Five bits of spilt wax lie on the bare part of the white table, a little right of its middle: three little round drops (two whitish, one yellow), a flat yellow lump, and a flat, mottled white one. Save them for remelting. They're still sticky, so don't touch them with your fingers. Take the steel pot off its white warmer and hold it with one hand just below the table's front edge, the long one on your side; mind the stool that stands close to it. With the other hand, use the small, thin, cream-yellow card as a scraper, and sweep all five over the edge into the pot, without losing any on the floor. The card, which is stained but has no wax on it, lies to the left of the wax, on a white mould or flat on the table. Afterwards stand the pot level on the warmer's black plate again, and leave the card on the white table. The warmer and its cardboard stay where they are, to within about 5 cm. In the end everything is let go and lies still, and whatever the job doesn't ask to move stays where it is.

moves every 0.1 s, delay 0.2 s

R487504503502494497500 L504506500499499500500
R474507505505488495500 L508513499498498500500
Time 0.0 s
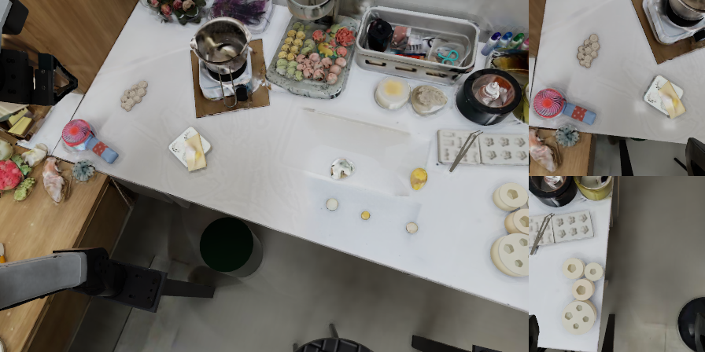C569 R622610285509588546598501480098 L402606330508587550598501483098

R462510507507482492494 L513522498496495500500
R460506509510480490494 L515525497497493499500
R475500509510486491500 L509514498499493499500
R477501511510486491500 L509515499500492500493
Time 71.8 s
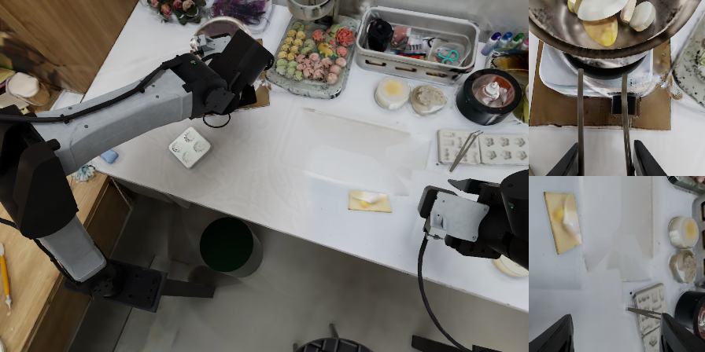C569 R557646291472576558525447581055 L463657355486579560598501522032

R500500499500500500513 L502470476
L501458472
L503457479502501495500
L495455481503501495517
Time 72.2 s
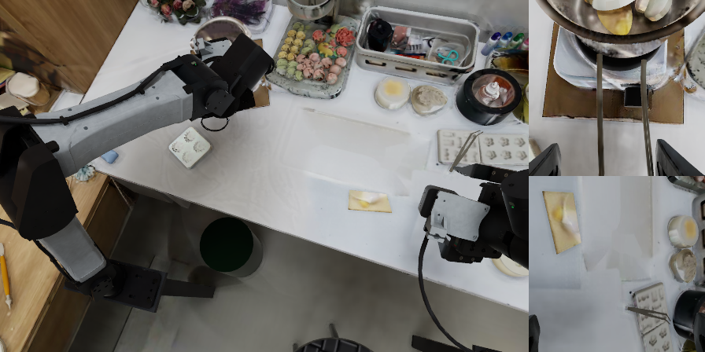C569 R557646291472576558525447581097 L460658353482580558597505523060

L487458480502501496517
L480458476501501497508
L485468480
L482471479499501498514
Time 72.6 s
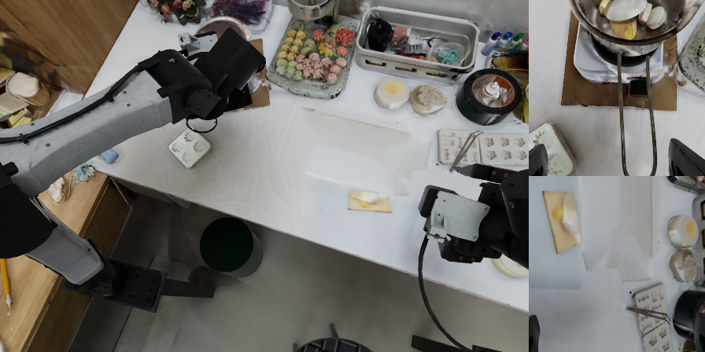C569 R557646291472576558525447581097 L458645347484579559597502523077

L482475479498502499514
L481475478498502499507
L483474479
L488480484
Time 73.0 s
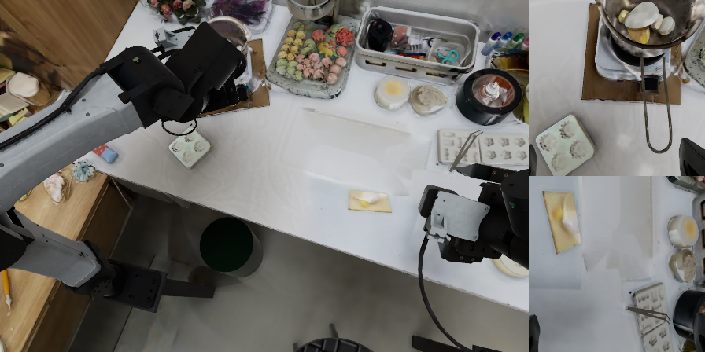C569 R557646291472576558525447581097 L453637342484578560597501524090

L490485486498502499508
L492487488498502499508
L492486489499502498505
L493483490500502497500
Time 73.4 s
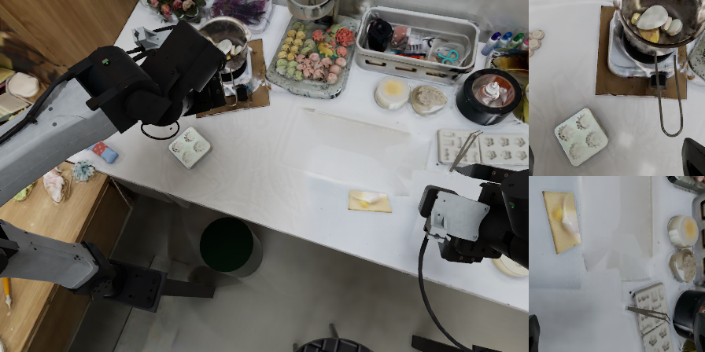C569 R557646291472576558525447581097 L449632338484579560597502524096

L494483491500502497500
L495485491500502497500
L496485492500502497500
L496484493500502497500
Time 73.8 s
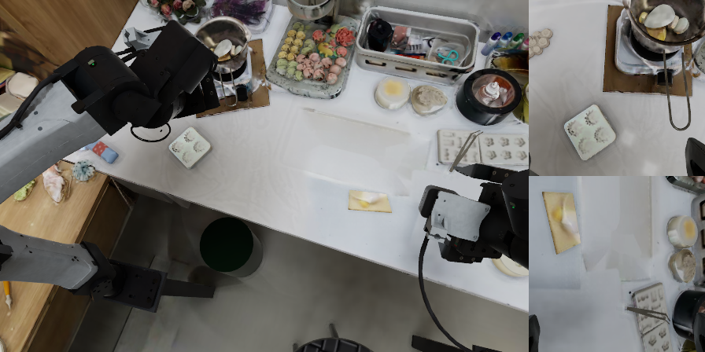C569 R557646291472576558525447581097 L446630336483579559597502524098

L498485494501502497500
L500487495501503496500
L502487496501503496500
L502488497501503496500
